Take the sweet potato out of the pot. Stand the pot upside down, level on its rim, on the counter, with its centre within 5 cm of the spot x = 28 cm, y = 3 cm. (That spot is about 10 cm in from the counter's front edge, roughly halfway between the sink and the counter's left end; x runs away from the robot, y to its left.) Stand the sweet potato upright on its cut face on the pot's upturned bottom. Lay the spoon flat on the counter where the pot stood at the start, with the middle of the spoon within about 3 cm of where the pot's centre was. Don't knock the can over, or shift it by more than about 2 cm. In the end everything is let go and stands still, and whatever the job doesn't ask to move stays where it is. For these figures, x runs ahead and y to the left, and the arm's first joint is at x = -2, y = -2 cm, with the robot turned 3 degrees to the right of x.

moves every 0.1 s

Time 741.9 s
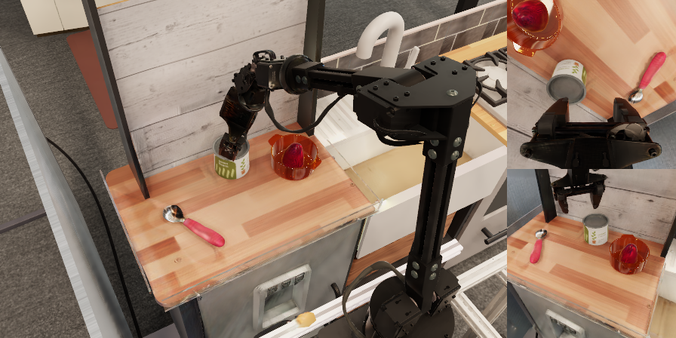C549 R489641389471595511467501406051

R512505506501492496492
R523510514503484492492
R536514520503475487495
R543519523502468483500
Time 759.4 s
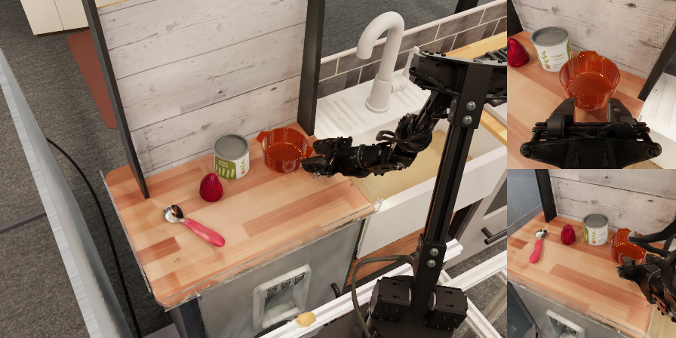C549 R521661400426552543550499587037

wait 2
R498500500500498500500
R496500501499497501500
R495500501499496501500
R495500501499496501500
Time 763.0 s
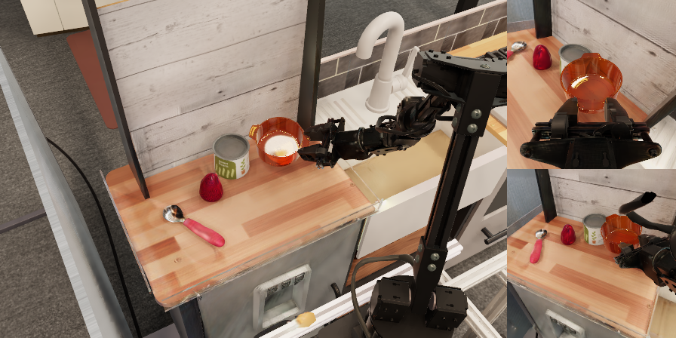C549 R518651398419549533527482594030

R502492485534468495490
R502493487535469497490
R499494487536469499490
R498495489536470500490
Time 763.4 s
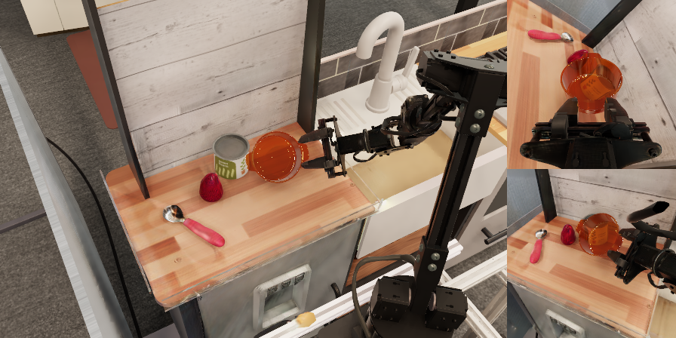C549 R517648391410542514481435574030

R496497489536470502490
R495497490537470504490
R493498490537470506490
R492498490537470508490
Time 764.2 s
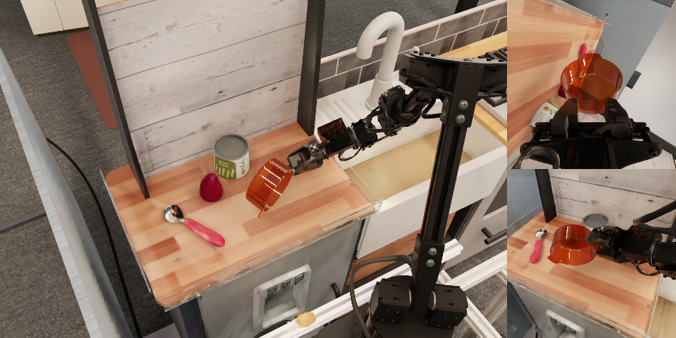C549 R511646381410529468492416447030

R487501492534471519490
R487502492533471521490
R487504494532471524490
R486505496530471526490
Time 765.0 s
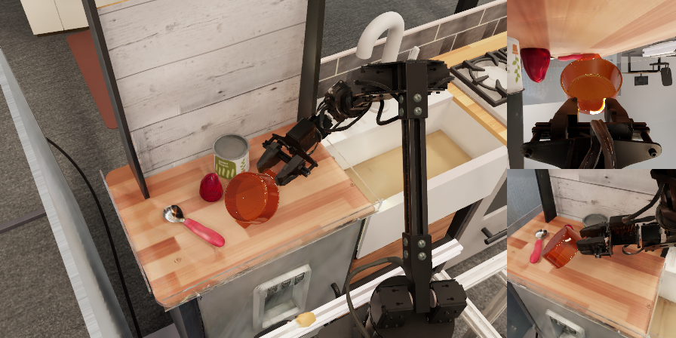C549 R502649380431520431570496429030

R505525509507496500490
R509527511508499495490
R510531511510500492490
R510534510510501491490
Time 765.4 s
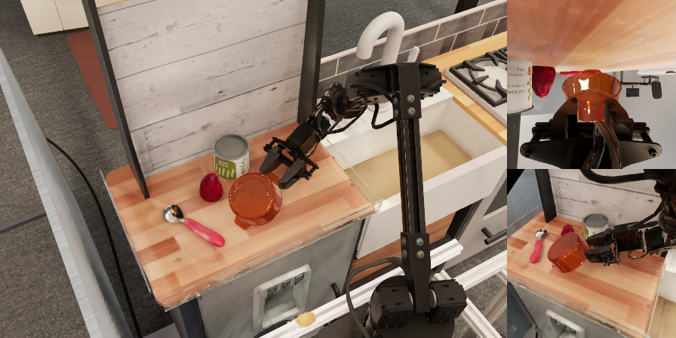C549 R504657383435529429574501433031

R507529506507501493490
R505521503505501495490
R504513502503500497517
R503511502503500498517
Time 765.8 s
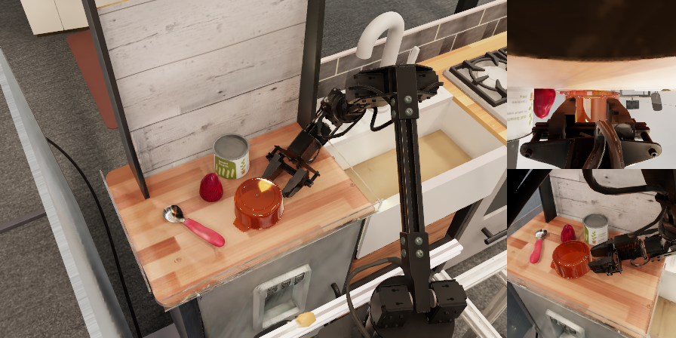C549 R505663384438536431574500433034

R502507502501501500512
R502502503
R501502503
R501502503
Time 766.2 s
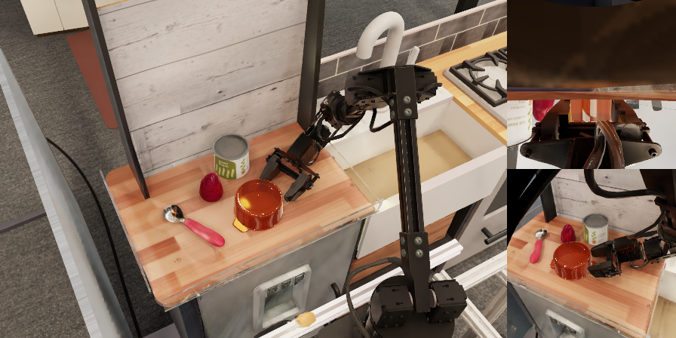C549 R505664384438537431574500433046

R501501502
hold
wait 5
R505483501
R509467501
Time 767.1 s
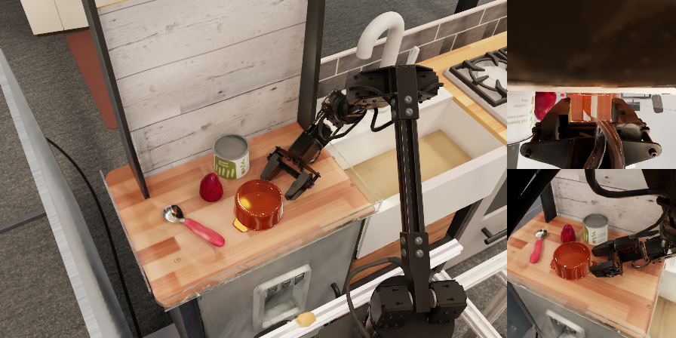C549 R506662385437538432574502432046

R504455490497500488500
R496451478494501476500
R486465475495502464490
R479479477496502455490
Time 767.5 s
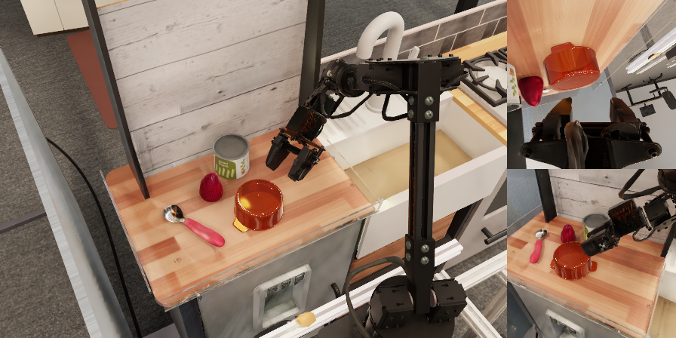C549 R506648379451554432561466429040

R473490478501506453493
R472495478506509453500
R471498479512513456500
R468502479517516459500
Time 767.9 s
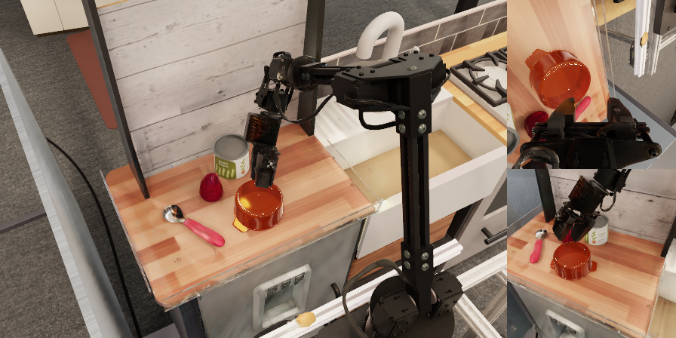C549 R498648374485582445510446417036

R466506479522520467500
R464510479526522473500
R462515480527524483500
R459519480528524490500
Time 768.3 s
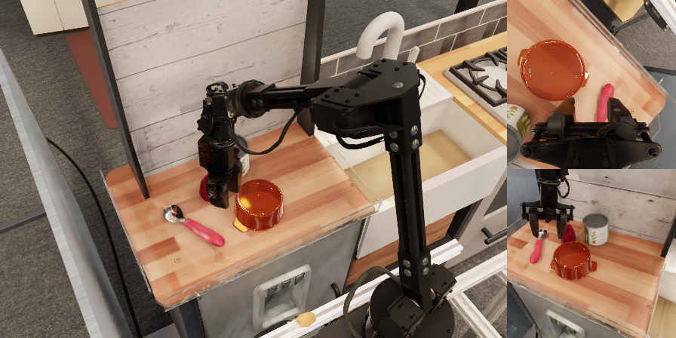C549 R485653370501598481458484411036

R464521483521519496500
R468522486515512501500
R483516490507505500500
R495508491
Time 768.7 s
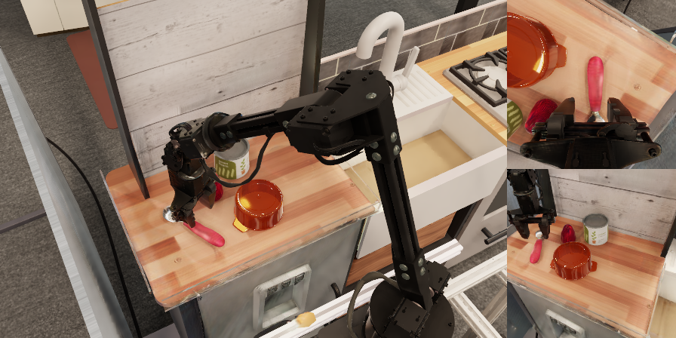C549 R475659367500600500443500418036

R500502494
R501502496
R501502496
R500500497
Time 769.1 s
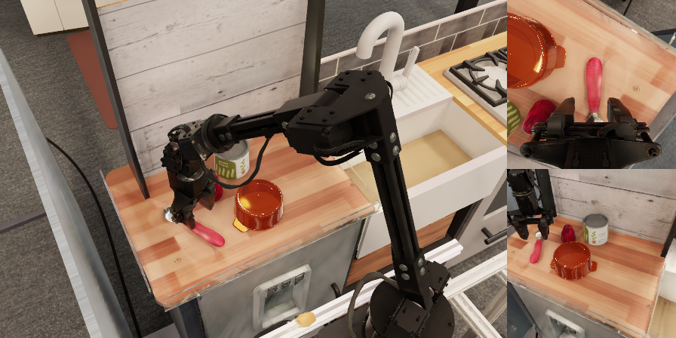C549 R475659367500600500444500417036

R500500498
R501501498
hold
hold
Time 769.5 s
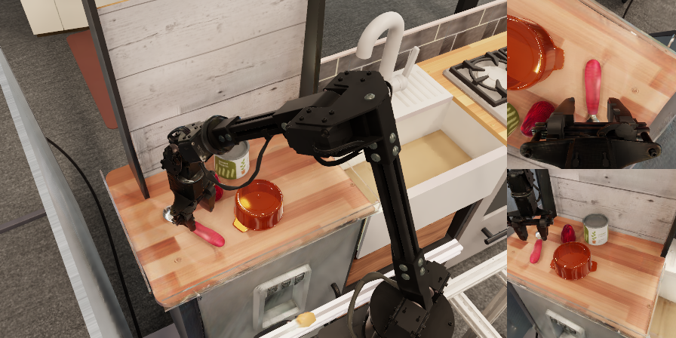C549 R475659366501600500444500417036

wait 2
R499510500
R499521500
R500525499500500501500
R501522499
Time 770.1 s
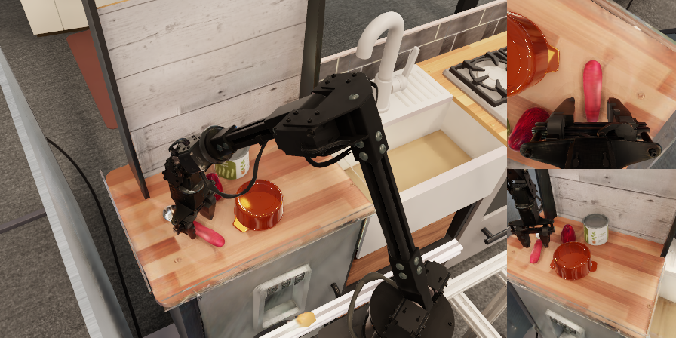C549 R474666366500600501444500417036

R501513499
R500508499
R500503500
hold
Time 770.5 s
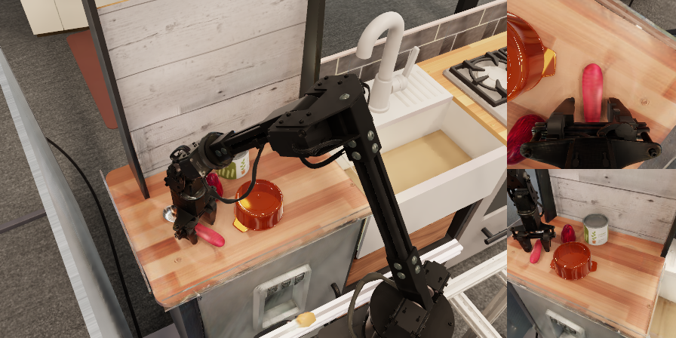C549 R475668366500600500444500417036

R499501501500500500464
R499501501500500500464
R500501500500500500478
R500501500500500500481
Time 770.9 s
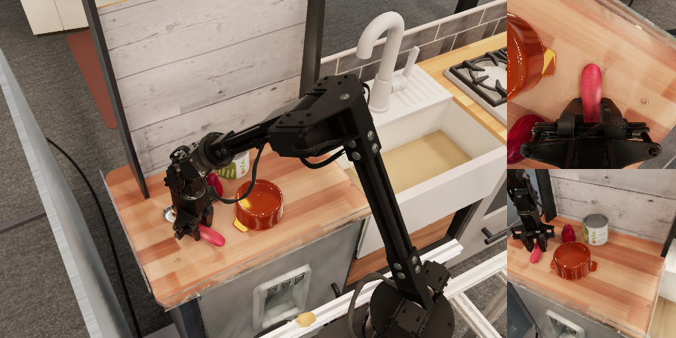C549 R475668366500600500444500417020

R500500501500500500481
R500500501500500500481
R500492500
R500483500
R499477501
R499473501
R498481501
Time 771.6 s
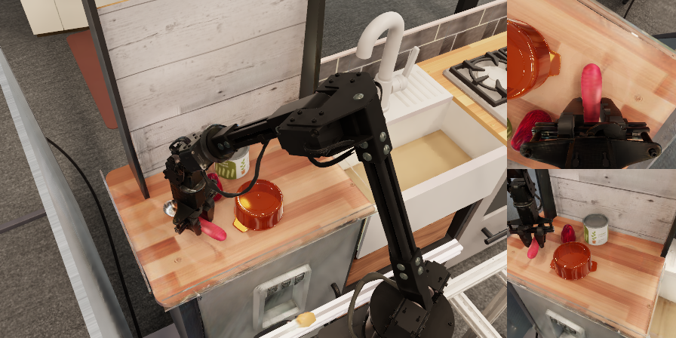C549 R475663366501600500444500417020

R498490501
R499495500
R499495500
R499496500
R499496500
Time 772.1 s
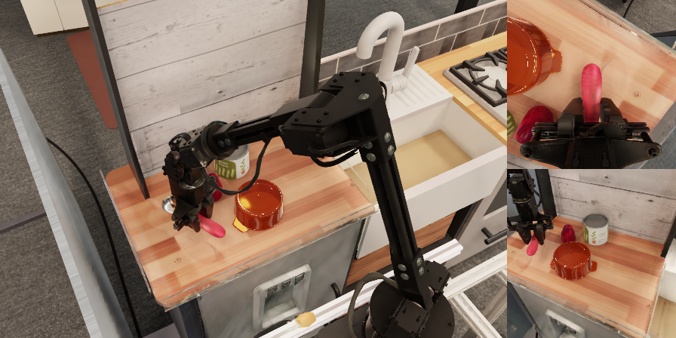C549 R475662366501600500444500417020

R499496501
R499498500
hold
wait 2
R504483503
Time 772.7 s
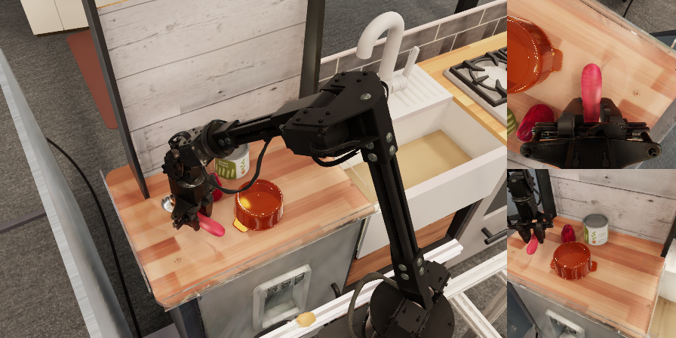C549 R475660366501600500444500417020

R508467506
R522458522
R536458535
R551472546501503501490
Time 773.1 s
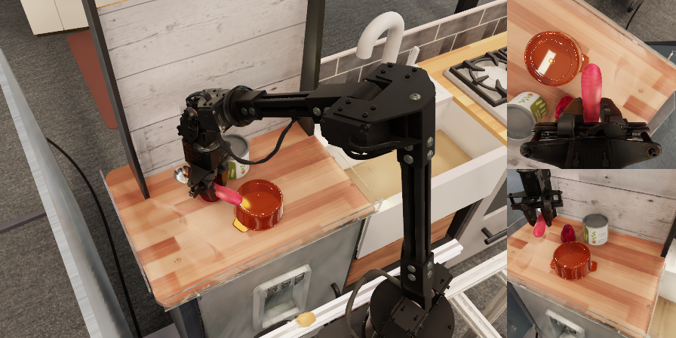C549 R484646373501600500449500414020

R557485551501503501490
R560502550500504500490
R561513549499504500490
R555525544499504500490
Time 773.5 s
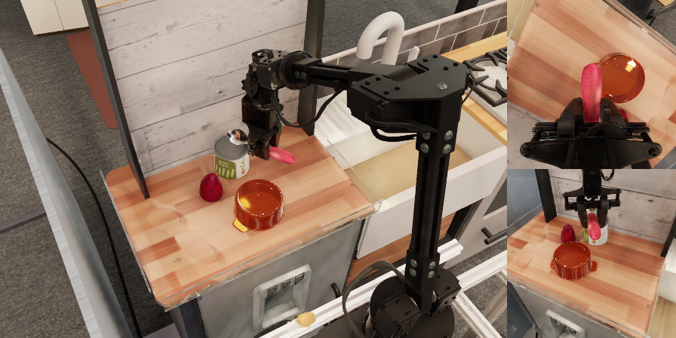C549 R502644388501600500450500413020

R549535538499504500490
R536541526499503500490
R527543518500503500490
R516539509
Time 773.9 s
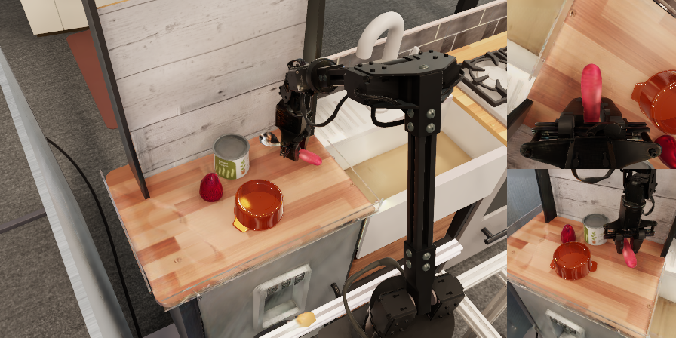C549 R515660400500600501448500415020

R510534503
R506525500
R505519500
R505511500499501499514
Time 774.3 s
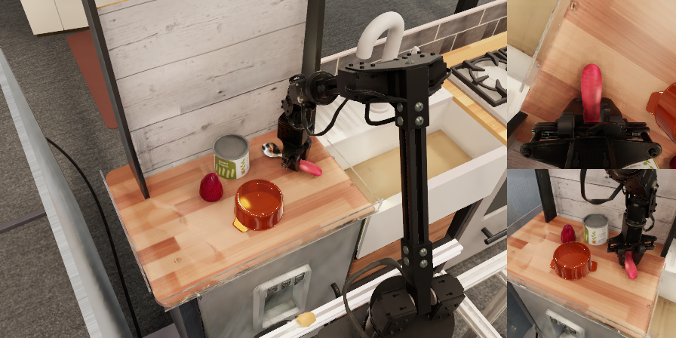C549 R516667401500600500447500415020

R504506499499500499513
R504504499499500500511
R504503500
R504503500
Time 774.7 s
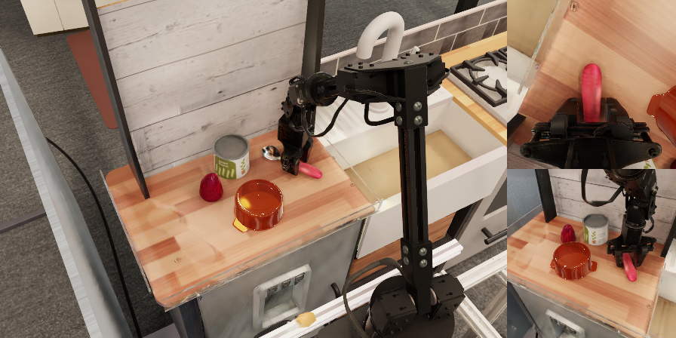C549 R516668401500600500448500415031

R504504500
R503503499
R502502500
hold
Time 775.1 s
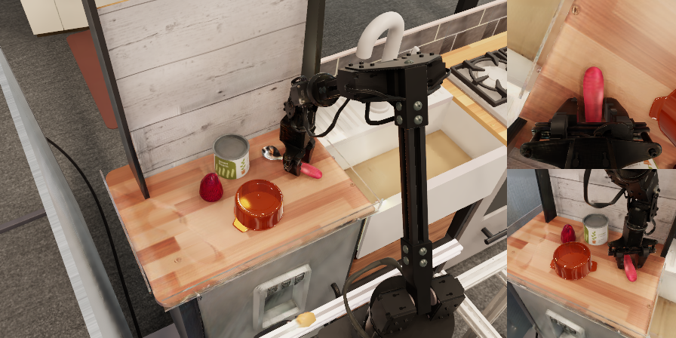C549 R517668401500600499447500415031

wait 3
R496484499
R491468497
R469461490501489500519
R449460483502477501519
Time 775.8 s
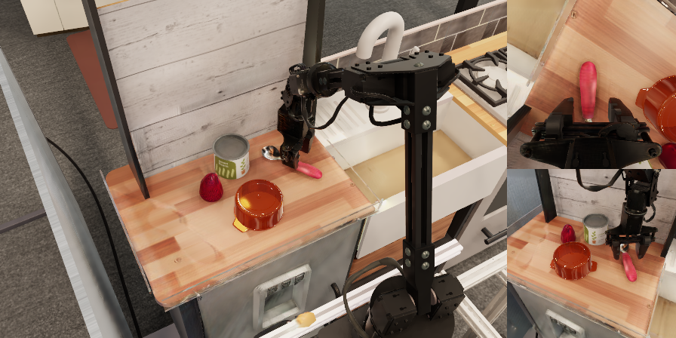C549 R513659399501600499453499412044

R433468476502462501512
R429475473501454501500
R433485473501452500500
R436492473501452501500
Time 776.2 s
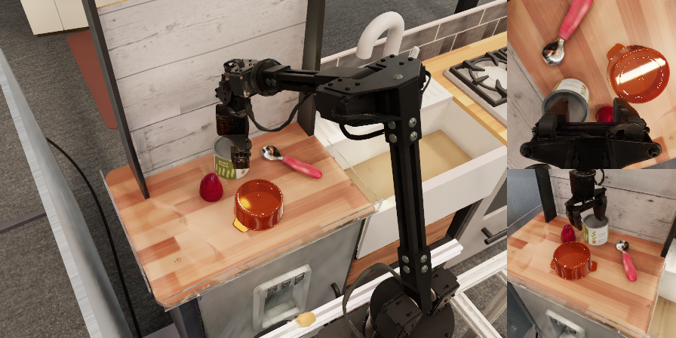C549 R489650392499600502514502401050

R454503478500460500500
R470513483499469499500
R485510490499484499500
R493503495499496500500
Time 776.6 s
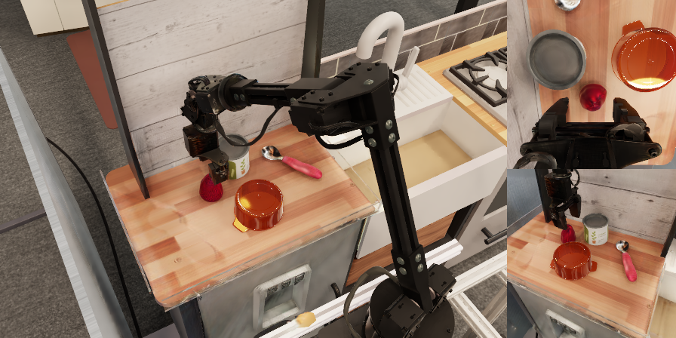C549 R480654387500600500546500411050

R496499497
R496498498
R497498498
R497498498
R497498498
R498499498
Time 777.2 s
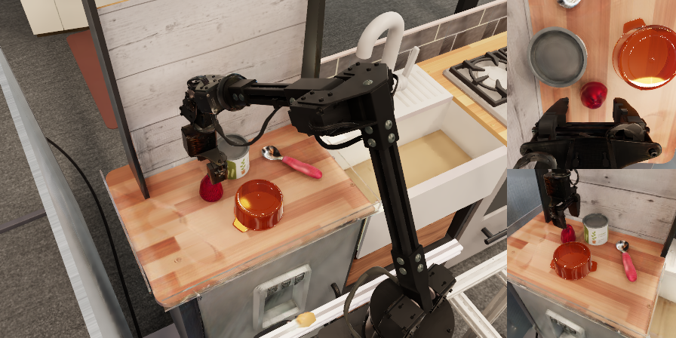C549 R479654386500600500547500412050

hold
hold
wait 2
R500514500
R501528499
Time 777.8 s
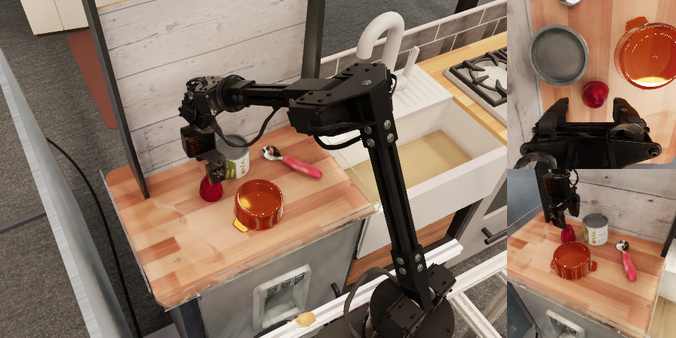C549 R478655387498600502547502412050

R502532498
R504530496498500497500
R504520497
R504513497
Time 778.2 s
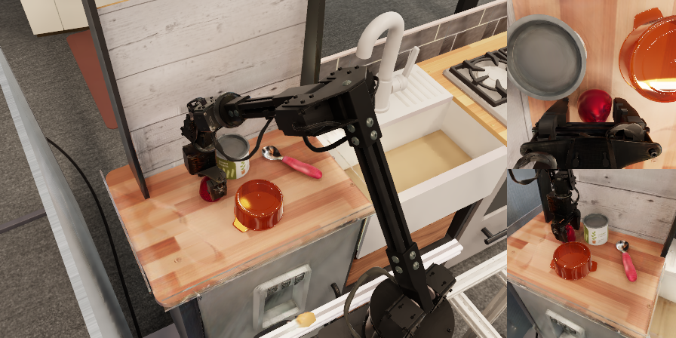C549 R478664386500600500547500412050

R503507498
R502504499
R502503500500500499460
R502502499500500499460
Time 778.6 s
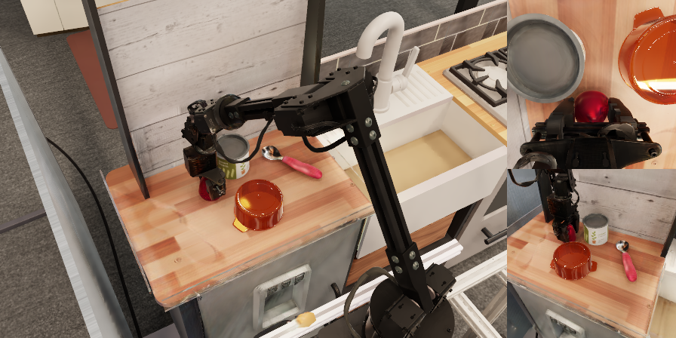C549 R478665386500600500547500412035

R502502499500500500463
R502502499500500500470
R501502499500500499470
R501502499500500499470
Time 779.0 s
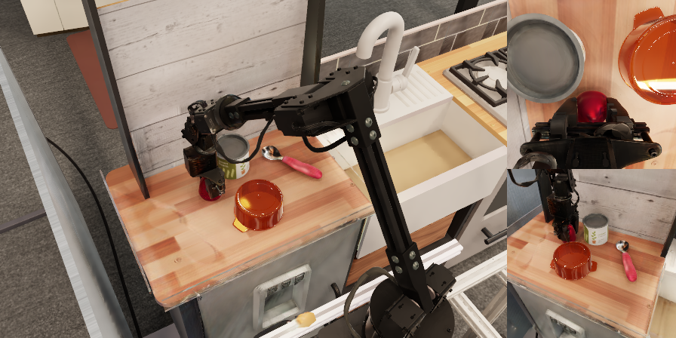C549 R478665386500600500547500412032

R501491499
R500481500
R500474500
R499467501
R499477502
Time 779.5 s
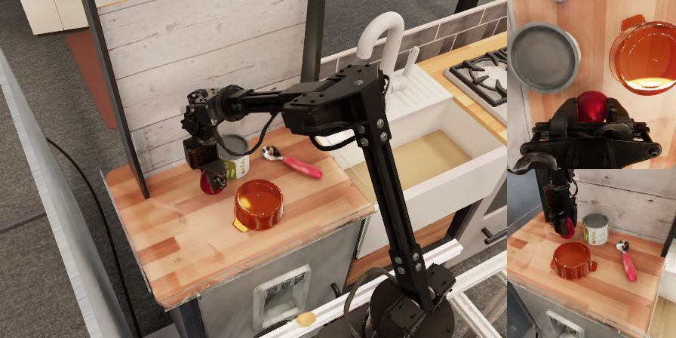C549 R479658385501600499547499412032

R498489503
R499495502
R499496501
R499496501
R499496501
R499496501
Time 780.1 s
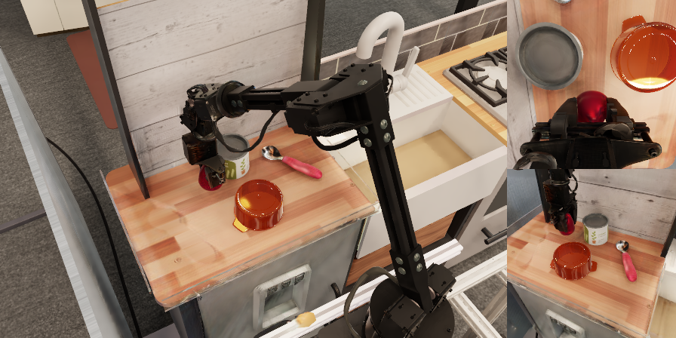C549 R479657385500600499547499412032

R499497501
hold
hold
hold
R511492496
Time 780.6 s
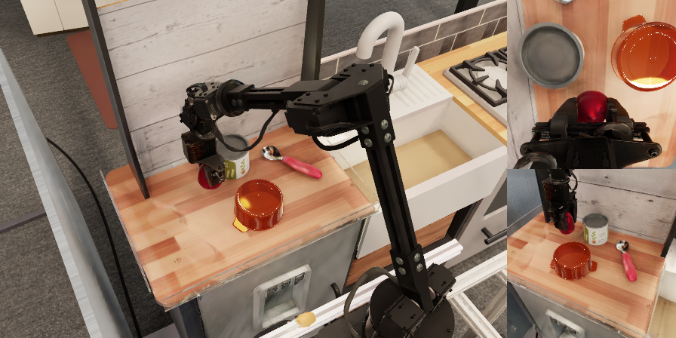C549 R479656385500600500547500412032

R520485492
R533484488500501501490
R541489486
R541496488
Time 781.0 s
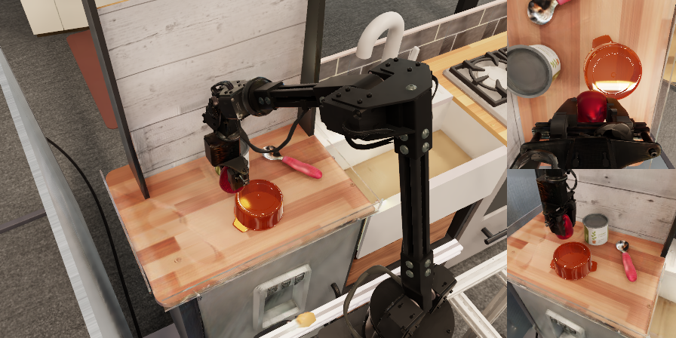C549 R490651379501600499549499413031

R536500491
R525509494
R516516498500502500490
R508516500
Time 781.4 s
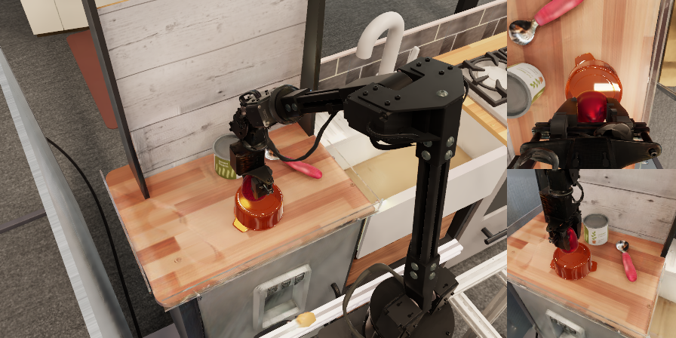C549 R497653377499600500547500412031

R505513501
R504509501499501500518
R505506501499501500518
R504503501499501500515
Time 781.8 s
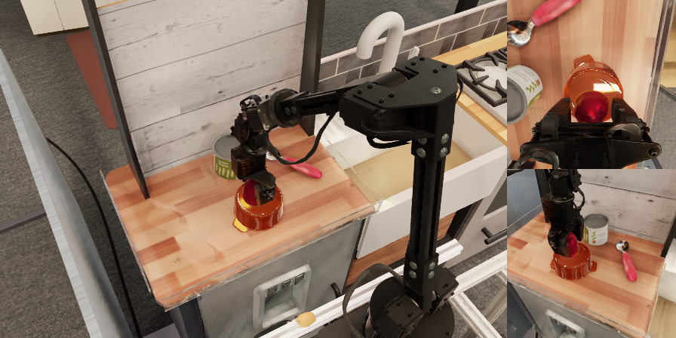C549 R498655377500600500547500412046

R504503501
R504503501
R504504500
R503503500
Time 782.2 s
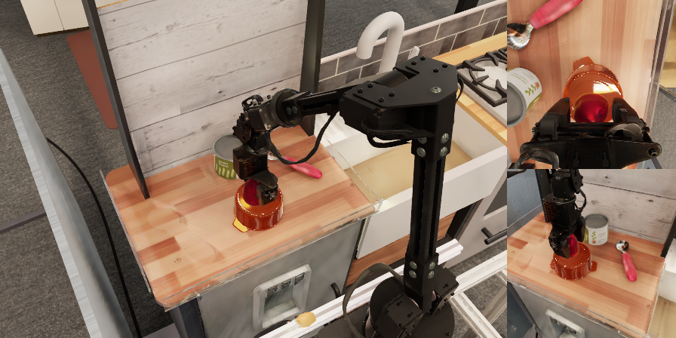C549 R498655377500600500547500412048

R502502500
hold
hold
hold
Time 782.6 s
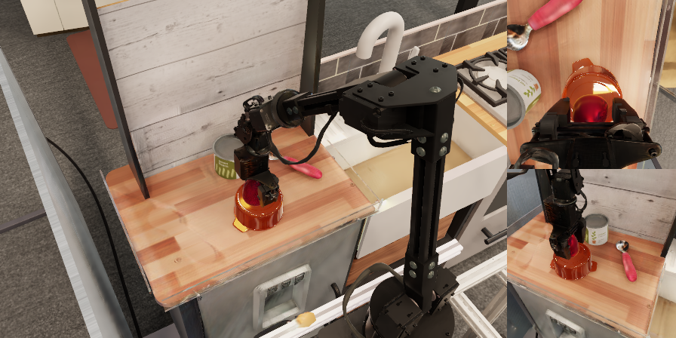C549 R499656377500600499547500412048

R500477500
R500454499
R512449500
R522455503504500502500
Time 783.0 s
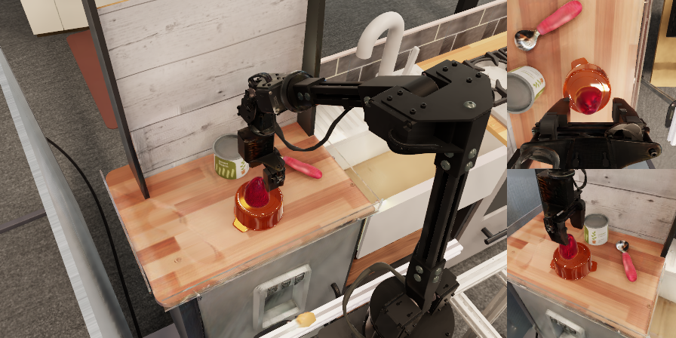C549 R502643376501600499548499412048

R518475503
R507489502
R501498499
R501499499
R501499498
R501499499
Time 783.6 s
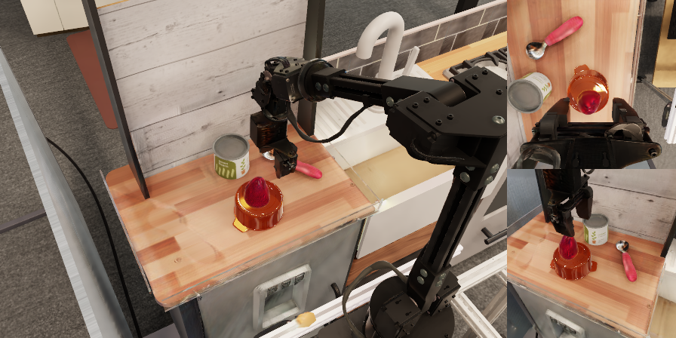C549 R504638377499600501547502412048

hold
hold
hold
hold
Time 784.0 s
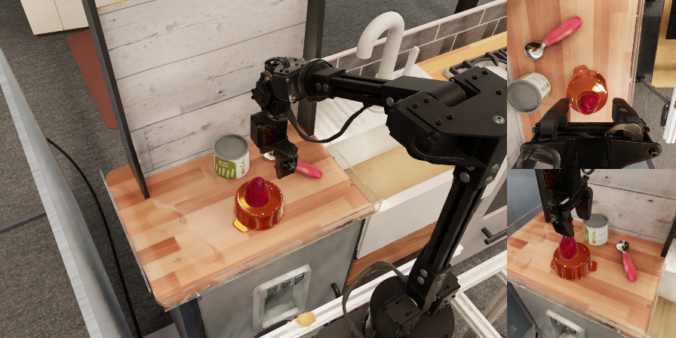C549 R505638377499600501547501412048

hold
hold
hold
hold
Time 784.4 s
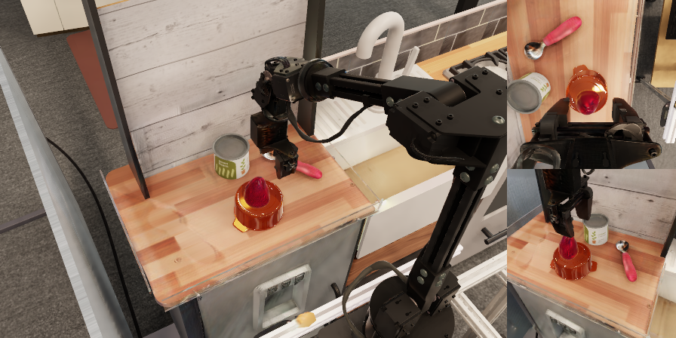C549 R505638377499600501547501412048

hold
hold
hold
hold
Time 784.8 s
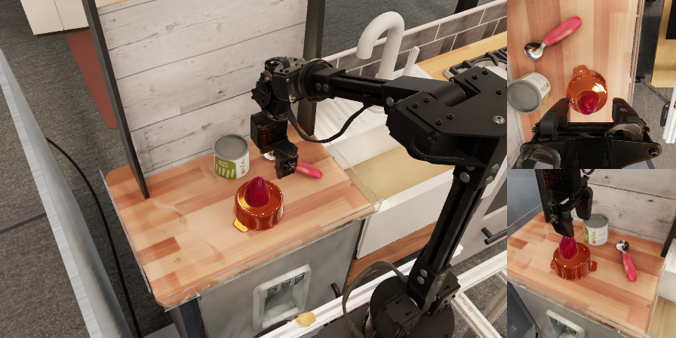C549 R505638377499600501547501412048

done
